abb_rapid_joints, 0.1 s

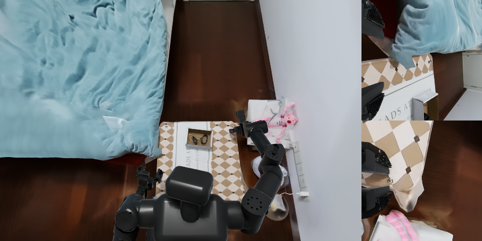R joints -63 -38 82 -49 -77 42 3, 572 -340 34, 36 10 -93, 24 -97 -1, 24. L joints 58 13 4 -143 9 25 -1, 265 225 147, 81 -12 -58, -15 -99 0, 82. Camera 5 27 1445, 41 2 -91, 2 -100 -1
T_ROB_R: MoveAbsJ [-63.3,-37.9,82.1,-49.4,-77.0,42.3,2.5], vmax, fine, tool0;
T_ROB_R: g_MoveTo 24.4;
T_ROB_L: MoveAbsJ [57.8,12.8,3.9,-142.8,8.5,24.5,-1.4], vmax, fine, tool0;
T_ROB_L: g_MoveTo 82.3;

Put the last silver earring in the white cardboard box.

T_ROB_R: MoveAbsJ [-63.3,-35.4,82.9,-44.8,-75.6,41.2,4.7], vmax, fine, tool0;
T_ROB_R: g_MoveTo 24.7;
T_ROB_L: g_MoveTo 82.4;
